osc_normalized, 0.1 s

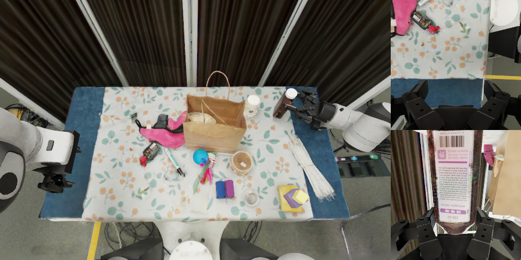R 622 -397 155, 36 93 9, -93 36 0, 56. L 329 307 302, 0 0 -100, -100 0 0, 85. Camera 200 -37 872, 38 1 -92, 0 -100 -2

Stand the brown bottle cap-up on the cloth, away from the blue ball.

[0.000, 0.001, -0.008, 0.000, 0.000, 0.000, -0.06, 0.000, 0.000, 0.000, 0.000, 0.000, 0.000, -1.00]
